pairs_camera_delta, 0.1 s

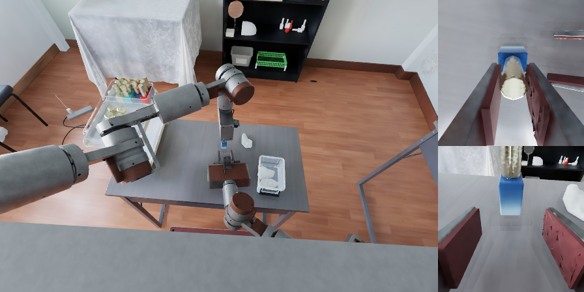R 26 35 862, -7 -64 77, 100 -6 4, 45. L 21 -43 844, 0 53 85, 7 84 -53, 17. Base. Head 3 58. Camera 790, 0 -53 -85

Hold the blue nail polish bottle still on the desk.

R: position x=+0 y=+0 z=+0 rotation rx=+0.0 ry=+0.0 rz=+0.1 grip=-1 | L: rotation rx=+0.0 ry=+0.0 rz=-0.1 grip=-17 | base forward=+0 left=+0 turn_left=+0.0
